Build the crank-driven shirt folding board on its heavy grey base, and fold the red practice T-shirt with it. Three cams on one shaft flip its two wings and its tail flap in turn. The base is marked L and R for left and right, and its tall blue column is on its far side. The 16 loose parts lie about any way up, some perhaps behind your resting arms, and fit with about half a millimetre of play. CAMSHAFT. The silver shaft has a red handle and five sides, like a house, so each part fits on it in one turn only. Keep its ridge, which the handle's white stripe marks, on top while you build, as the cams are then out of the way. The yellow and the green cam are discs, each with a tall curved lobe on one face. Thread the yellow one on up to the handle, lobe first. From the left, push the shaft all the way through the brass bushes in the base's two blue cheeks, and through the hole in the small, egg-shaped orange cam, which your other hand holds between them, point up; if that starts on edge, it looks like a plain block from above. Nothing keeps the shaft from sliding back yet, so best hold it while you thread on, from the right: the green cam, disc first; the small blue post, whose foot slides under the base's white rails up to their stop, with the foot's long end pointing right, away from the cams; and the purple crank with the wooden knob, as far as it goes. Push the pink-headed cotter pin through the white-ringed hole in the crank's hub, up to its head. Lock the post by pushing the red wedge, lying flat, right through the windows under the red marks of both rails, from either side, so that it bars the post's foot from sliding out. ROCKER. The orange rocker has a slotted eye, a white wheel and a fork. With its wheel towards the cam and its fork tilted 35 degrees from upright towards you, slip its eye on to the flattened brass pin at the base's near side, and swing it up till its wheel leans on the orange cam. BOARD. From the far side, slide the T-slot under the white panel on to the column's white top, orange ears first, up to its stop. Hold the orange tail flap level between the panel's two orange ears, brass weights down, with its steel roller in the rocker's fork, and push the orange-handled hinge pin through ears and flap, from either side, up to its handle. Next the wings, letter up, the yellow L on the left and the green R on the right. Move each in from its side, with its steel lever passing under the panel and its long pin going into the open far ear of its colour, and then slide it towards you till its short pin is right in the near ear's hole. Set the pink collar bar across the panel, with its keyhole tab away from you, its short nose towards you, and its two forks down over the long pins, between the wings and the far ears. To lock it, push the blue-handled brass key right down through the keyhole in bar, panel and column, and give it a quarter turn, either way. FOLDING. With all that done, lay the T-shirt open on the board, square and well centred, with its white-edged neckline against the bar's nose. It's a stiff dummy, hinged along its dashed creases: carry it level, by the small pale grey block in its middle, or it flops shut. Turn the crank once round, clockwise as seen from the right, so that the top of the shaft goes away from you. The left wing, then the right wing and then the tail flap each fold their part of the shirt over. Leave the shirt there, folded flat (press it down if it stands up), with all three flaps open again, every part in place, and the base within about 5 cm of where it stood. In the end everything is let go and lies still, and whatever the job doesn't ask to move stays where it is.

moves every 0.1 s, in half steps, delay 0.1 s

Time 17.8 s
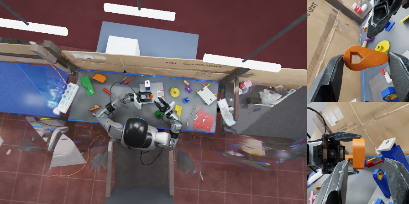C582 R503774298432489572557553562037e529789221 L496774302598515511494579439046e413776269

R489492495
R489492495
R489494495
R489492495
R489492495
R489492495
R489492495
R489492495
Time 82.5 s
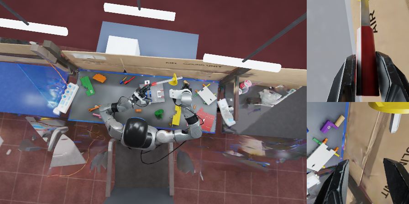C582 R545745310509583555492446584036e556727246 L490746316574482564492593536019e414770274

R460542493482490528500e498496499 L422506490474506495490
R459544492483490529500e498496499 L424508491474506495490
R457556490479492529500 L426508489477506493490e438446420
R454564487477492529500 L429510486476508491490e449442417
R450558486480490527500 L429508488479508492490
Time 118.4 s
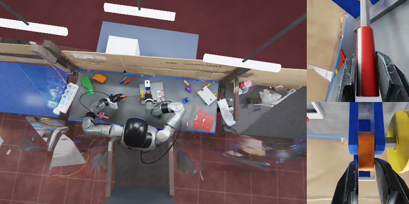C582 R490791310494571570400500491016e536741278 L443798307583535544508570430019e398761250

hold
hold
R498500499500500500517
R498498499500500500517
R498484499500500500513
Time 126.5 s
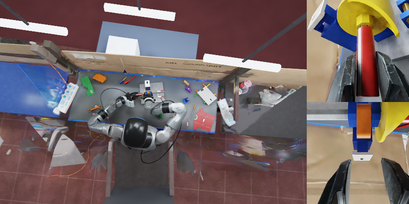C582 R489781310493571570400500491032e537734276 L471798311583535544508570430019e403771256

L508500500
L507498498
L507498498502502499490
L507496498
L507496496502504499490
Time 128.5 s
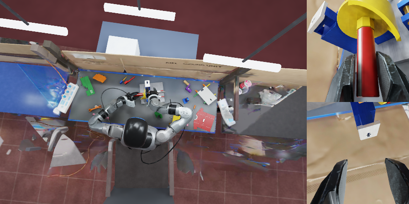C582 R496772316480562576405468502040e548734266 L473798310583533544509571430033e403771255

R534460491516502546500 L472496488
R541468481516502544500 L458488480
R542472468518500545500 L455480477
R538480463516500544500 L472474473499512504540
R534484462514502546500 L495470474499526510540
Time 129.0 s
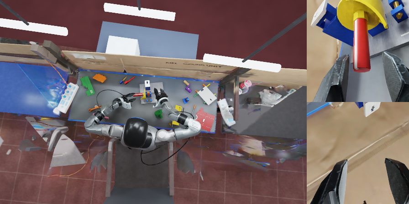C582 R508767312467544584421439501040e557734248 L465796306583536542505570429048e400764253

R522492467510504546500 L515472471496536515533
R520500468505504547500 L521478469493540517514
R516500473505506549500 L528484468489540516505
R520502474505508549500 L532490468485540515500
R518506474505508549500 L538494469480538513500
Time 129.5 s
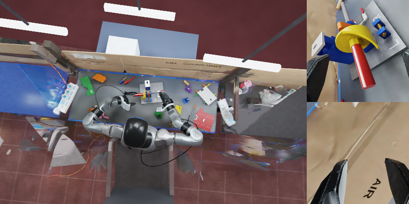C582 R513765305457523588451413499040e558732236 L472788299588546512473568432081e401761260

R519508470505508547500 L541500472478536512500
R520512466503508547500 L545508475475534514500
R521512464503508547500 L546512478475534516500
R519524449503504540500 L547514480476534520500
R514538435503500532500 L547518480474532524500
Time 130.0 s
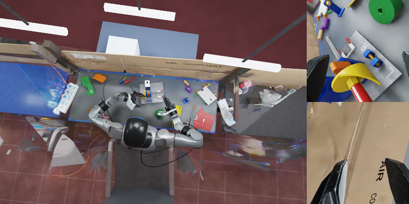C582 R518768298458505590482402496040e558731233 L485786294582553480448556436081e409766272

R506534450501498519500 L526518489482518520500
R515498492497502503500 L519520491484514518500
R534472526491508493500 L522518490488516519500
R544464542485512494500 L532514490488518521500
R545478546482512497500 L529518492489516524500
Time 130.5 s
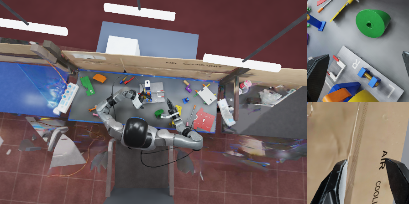C582 R523766298461506592481402498040e557730231 L491788290572559464433545440081e419768281

R550488552483512495500 L529520494492516527500
R555494555485514494500 L527522493494514527500
R560498559486514492500 L527524493496514530500e551474533
R560502559485514494500 L527526491497512530500e553470532
R563502562488514492500 L526528491497512530500
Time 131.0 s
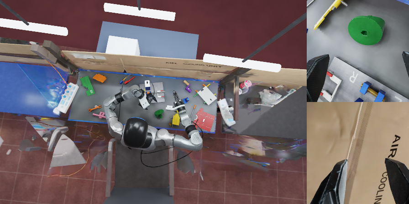C582 R534764311469518593476404510040e557729231 L498791288555570454419530449081e430766288

R563504562488516492500 L527530487498512529500
R564504560490516491500 L526530491502510530500
R563502556492516491500 L523530494506508531500
R547500539493512494500 L513522499504504522500e538472511
R536496533495510494500e506522516 L510518501505504518500e530470511
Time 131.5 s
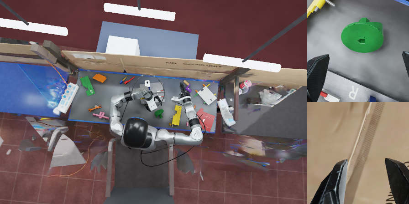C582 R546766323479527594471407521040e558733238 L505797284537578450411515457081e442762292

R533494530495508494500e504522514 L508516500504502516500
R530490532497508495500 L512516495504502514500
R524470532504506493500 L511512499505502512500
R522484523500506494500 L508508502505502512500
R518488518499504496500 L507508504505502510500
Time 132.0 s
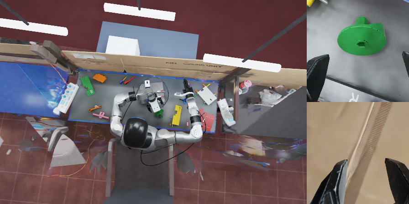C582 R551767328486532594469409527040e559736241 L507800282529582450408509461081e447759293

R516490515 L504506507506500508500e515478504
R513490512501502498500 L504504507506500508500e513476504
R511490512501502496500 L503504503502500507500
R509490511 L504504501
R509490511501504496500 L505502504503498505500
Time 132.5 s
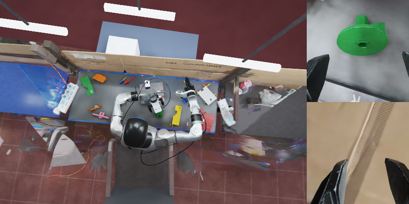C582 R554767330487534593468410529040e559737243 L507802281525584452408505462081e450757293

R509490511 L505500506
R508488509 L504500507
R507488506 L502498509e508484502
R503488503 L502498507e508484502
R501486502 L502496507
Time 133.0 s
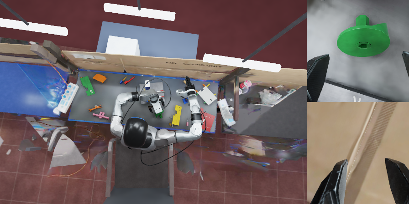C582 R555767332489535593468410530040e559737244 L508802281524585452407505462081e451756293

R501490502 L502498507
R501492502 L502496509
R501492502 L502496509
R501492502 L502496507
R501492502 L502496507
R501492502 L502496507
R499492502 L502496507
R499492502 L502496509
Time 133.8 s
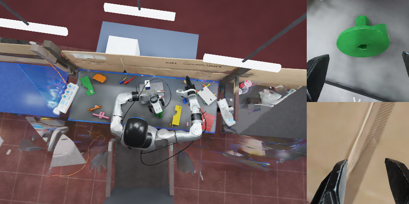C582 R555767332489535593468410530040e559737244 L508802281524585452408505462081e451755293

R499492502 L500498506
R499492502 L500498506
R499492502 L501498504
R499492502 L501498504
R500494500 L501498504
L501498504
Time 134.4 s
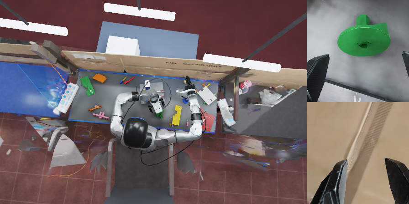C582 R555766332489534593468410529040e559737244 L508802281524585453408505462081e451755293

L501498504
L501498504
L501498504
hold
hold
hold
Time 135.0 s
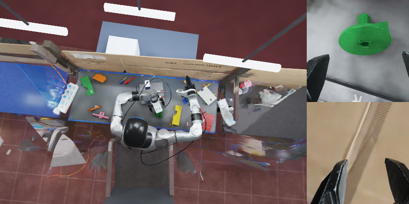C582 R555766332489534593467410529040e559737244 L508802282524585453408504462081e451755293

hold
L501504496501502498500
L502510494
L502512492501504496500
L503514490502504494500
L502512492502504494500
L500512492
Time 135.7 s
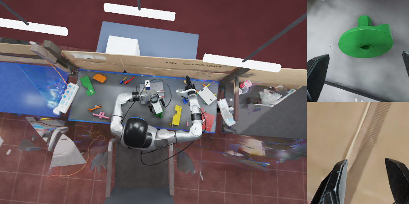C582 R555766332489534593467410529040e559737244 L509803280525584453407507463081e451756293

L500512494503502497500
L500514494503502497500
L499510496
L498508499
L498504499
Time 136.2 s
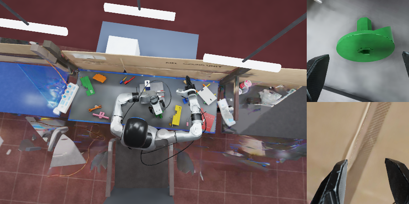C582 R555766332489534593467410529040e559737244 L509805279526584453407509464081e451757293

L498504501
L498504501
L499504502
L498504499
L498504501
L498504499
L500504500
L498504499
L498504501
L498504499
L498504501
L498504501
L498504501
L498504499
L498504499
hold
L501512496
L504518493501502498500
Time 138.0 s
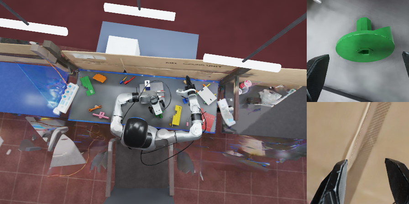C582 R555766332489534593467410529040e559737244 L509805279526584453407509464081e451757293

L505520491
L504512495
L503508497
L504508495
L504512493
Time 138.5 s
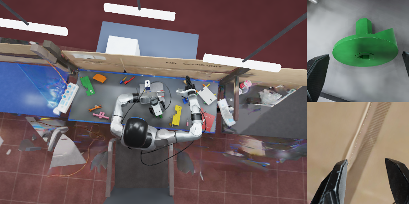C582 R555766332489534593467410529040e559737244 L510808278527584453407510465081e451759292

L504512493
L504512495
L503512497
L501512496
L501508496500500500460
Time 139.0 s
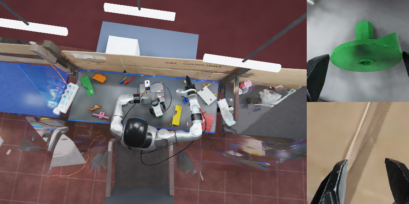C582 R555766332489534593467410529040e559737244 L510810277527584453407510465081e452760292

L501504496500500500460
L501502496500500500460
L501502498500500500460
L501502498500502500460
hold
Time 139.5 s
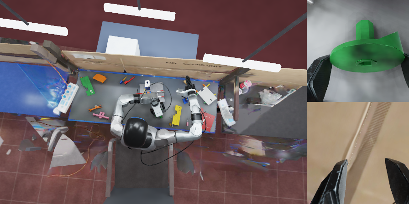C582 R555766332489534593467410529040e559737244 L510810277527584454407510464072e452760292

hold
hold
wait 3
L499480498
L498458499
R497470518503508511500 L500436515508504486490
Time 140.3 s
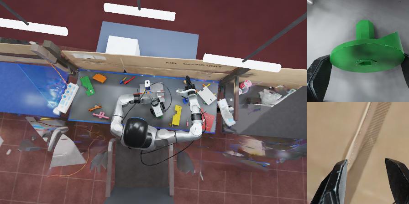C582 R555766332489534593467410529040e559737245 L510809277525585454406509466072e451759292

R492438535507516525500 L504424528517508471490
R474438526498516535500 L503428538525506464490
R465452507489512538500 L508432538528508460490
R450482479477500537500 L509440540530502461490
R442496464471494535500 L511444543532498461490
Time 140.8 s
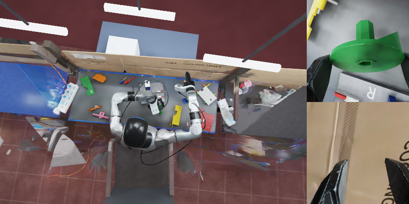C582 R550756335490536593489407535040e558736245 L509796285543584466411534471072e442753294

R440512454468488532500 L507450548532492461490
R435520450466486530500 L508452546531490463490
R440524449468484530500 L506458550531486465490
R440528447468482530500 L506460550531484465490
R442532450471482535500 L504464551531480465490
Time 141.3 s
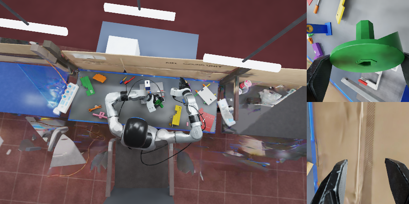C582 R539760324474554580504418557040e558733241 L510788295565575489425561474072e433752292

R444534449471484535500 L503464553528478467490
R447536452472484538500 L504464551528476467490
R449538452472486538500 L504464551528474468490
R465526469482490526500 L505470535519482476490
R470522473485492525500 L503472532518484480490
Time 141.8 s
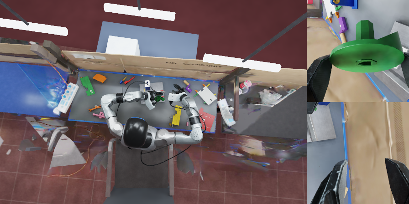C582 R529767314453559566516432572040e558732239 L510783305579560513444579476072e427754290

R472522473485492525500 L501472534516482480490
R470524473484494527500 L498474535516482480490
R480514482489496518500 L500476527513486485490
R482514484489496516500 L500476523512490487490
R481514486489496516500 L500476521512490489490
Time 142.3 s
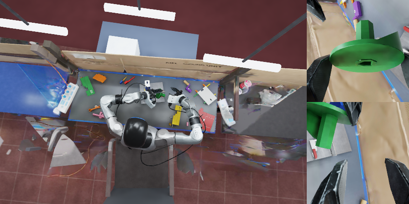C582 R525771310443557559523442578040e559733239 L510780310583549527456587477072e425756289

R481516486489496516500 L501478519510490488490
R485512487492498514500 L501480519509490490490
R487510488492498512500 L500480515509492490490
R488510490495498511500 L501480513509494490490
R488510490495498511500 L501480513507494490490
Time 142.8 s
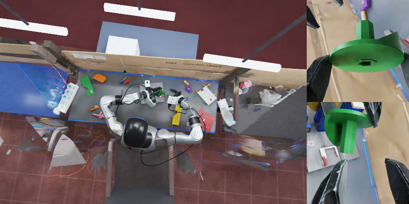C582 R523773308439556556525446581040e559734239 L510779312583545533461589478072e425757289

R488510490493498510500 L500480515507494491490
R490508493493498510500 L501482513507494491490
R491506493496498507500 L502484507506496493490
R495504496 L501486504506498495490
R499504498 L501486502505500497490
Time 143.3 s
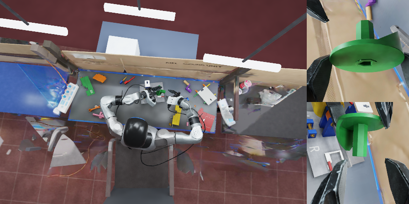C582 R522774307436554554526449582040e559735239 L510778314583542536464591478072e425758289

R499504498 L501488504
R499504498 L501488504
R499504498 L501488504
R499504498 L500486506
R499504498 L500486506
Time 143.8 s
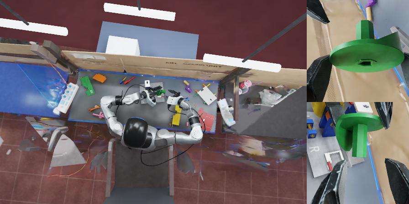C582 R522774307436554554526449582040e559735239 L510778314584542536464591478072e425758289

L501488504
L501488504
L501486504
L501486504
L501488504
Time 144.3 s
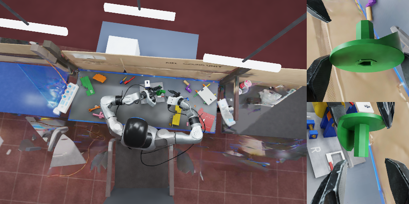C582 R521774307435554554527450582040e559735239 L510778314584541536464591478072e425758289

L501486504
L501486504
L501486504
L501486504
L501488504
L501490504
L499492502
L499492502
L499492502
L499494502
L499494502
L499494502
R498502501 L499494502
R494506505498500501500 L499494502
R494508507 L501496502
R496510507 L501496502
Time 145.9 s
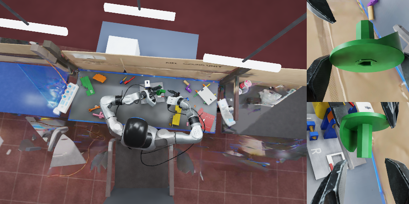C582 R520775307434554553527451583040e559735240 L510777314584541537465591479072e425758289

R496508507498502499500 L502496501
R495508509 L501496502
R493508509498500499500 L499496502
R493506509 L500496500
R498504508 L499496502
